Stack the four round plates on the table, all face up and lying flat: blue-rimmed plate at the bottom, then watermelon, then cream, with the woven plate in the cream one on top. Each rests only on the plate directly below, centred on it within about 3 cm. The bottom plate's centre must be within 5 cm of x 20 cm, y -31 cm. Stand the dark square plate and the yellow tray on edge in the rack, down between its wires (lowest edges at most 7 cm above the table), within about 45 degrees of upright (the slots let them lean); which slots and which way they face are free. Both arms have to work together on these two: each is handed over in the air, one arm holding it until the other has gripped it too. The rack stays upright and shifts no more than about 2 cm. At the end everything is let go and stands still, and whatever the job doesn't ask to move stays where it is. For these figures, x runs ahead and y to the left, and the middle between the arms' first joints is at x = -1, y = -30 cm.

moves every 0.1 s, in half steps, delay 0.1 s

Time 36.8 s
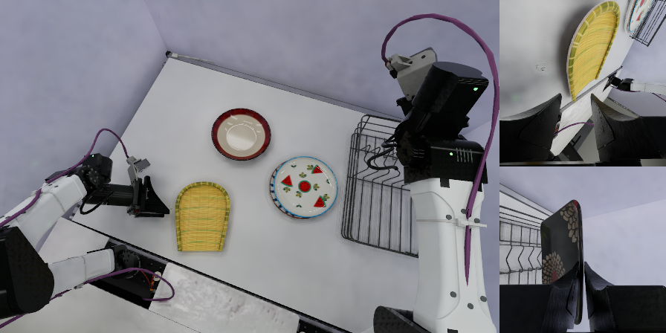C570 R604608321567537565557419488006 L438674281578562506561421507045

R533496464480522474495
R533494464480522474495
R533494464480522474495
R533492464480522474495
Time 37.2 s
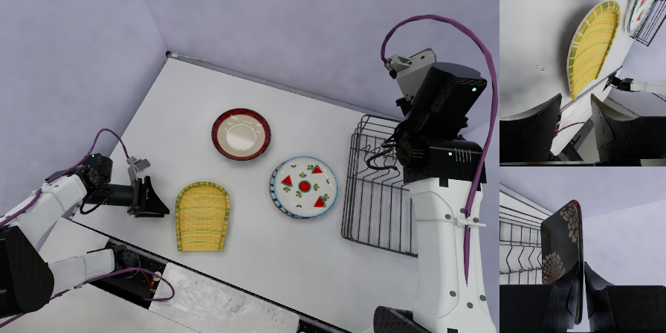C570 R604608321567537564557419488006 L438675281578562506561421508045

R533492464480522474495
R533492464480522474495
R533492464480522474495
R533492464480522474495
R532492466481520477495
R528494469483518480495
R522496473487518484495
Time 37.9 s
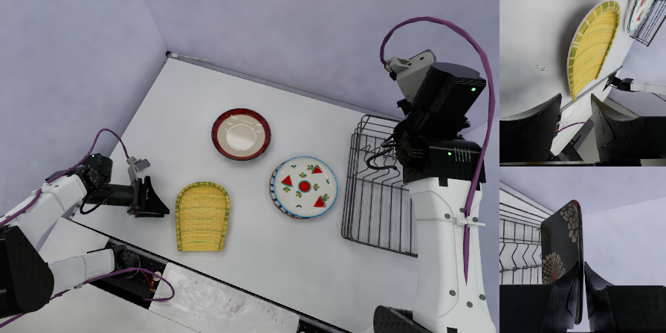C570 R606608320570536562553416489006 L438675281578562506561421508045

R520496474488516486495
R520494474490516487495
R519494475490516487495
R519494475490516487495
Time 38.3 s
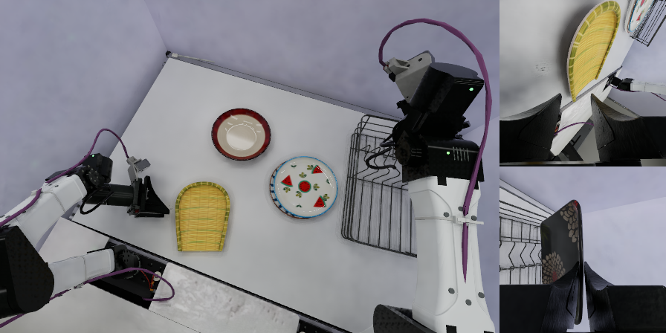C570 R606608320570537561552415490006 L438675281578562506561421508045

R517492475490516487495
R517492475492514488495
R518488473492514488495
R518488473492514488495
R518488473492514488495
R518488473492514488495
R518488473492514488495
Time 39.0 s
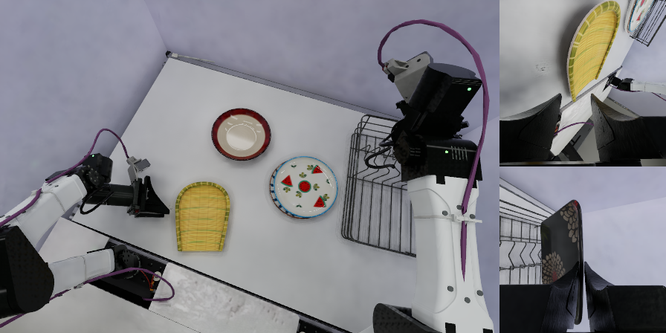C570 R606609320571537561552415491006 L438675281578562506561421508045

R517488475494514489495
R514490478495514491495
R510492481496510494495
R509494484498508495495
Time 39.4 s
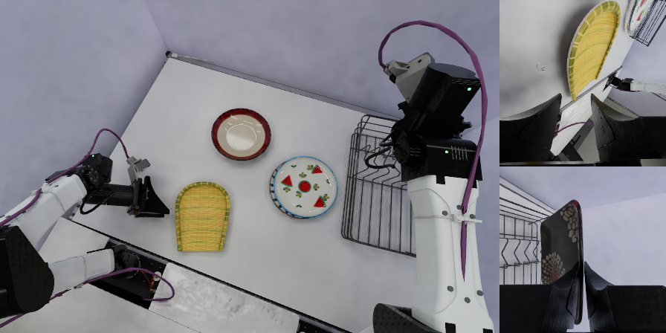C570 R607608318574535558549413491006 L438675281578562506561421508045

R505496487497506497495
R505496487497506497495
R505496487497506497495
R505494487499506497495
R505494487499506497495
R505494487499508497495
R505496487499506497495
R505496487499506497495
R505496487499506497495
R505494487499506497495
R505494487499506497495
R505494487499506497495
R505494487499506497495
R505494487499506497495
R505494489499506497495
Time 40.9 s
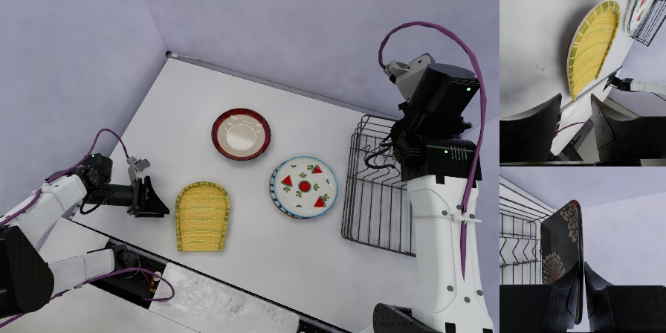C570 R608608318574535557548413491006 L438675281578562506561421508045

R504496491
R501496492
R500498494
R500498496
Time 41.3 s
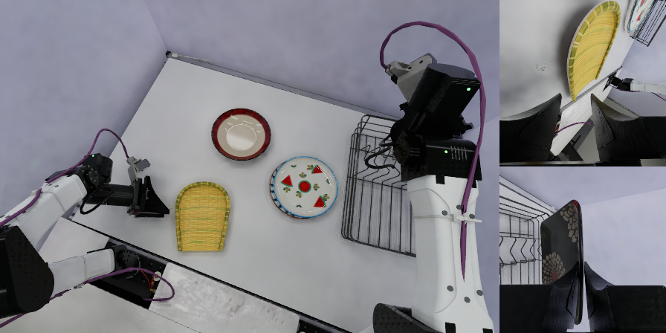C570 R608607317576535555547412490006 L438675281578562506561421508045

R500498496
R499514497502502496495 L503504503502500501488
R498532499502504494495 L507510505502500501488
R497546501504504491495 L510516508502500501491
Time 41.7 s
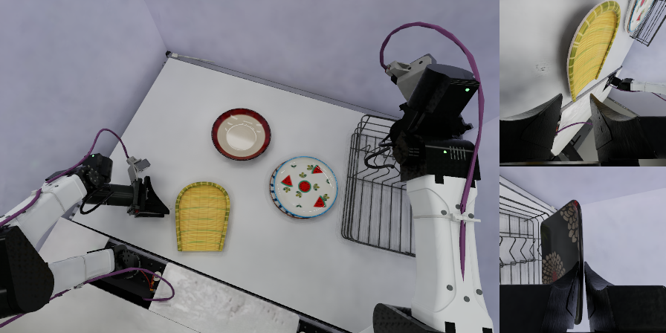C570 R609610317576534555546412491006 L438675281578562506561421508038

R496534500509502489495 L514520508
R494508500516502487495 L517524507
R491486501522502490495 L517526505
R487470499524502490495 L517526507
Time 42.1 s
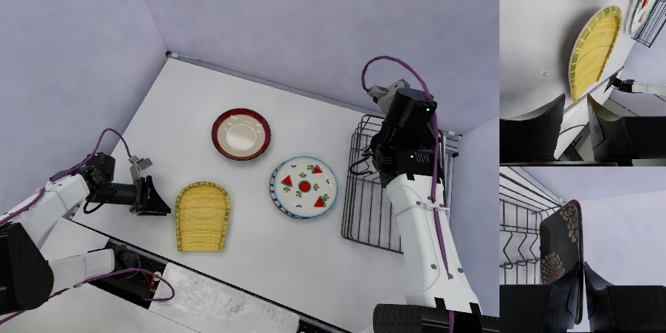C570 R609626318578536551545411496006 L439676282578562506562422507034

R489468495523502492495 L517524507498496499500
R487476495518502493495 L517522507
R485484494516502494495 L517520505
R484492496513502495495 L517520505
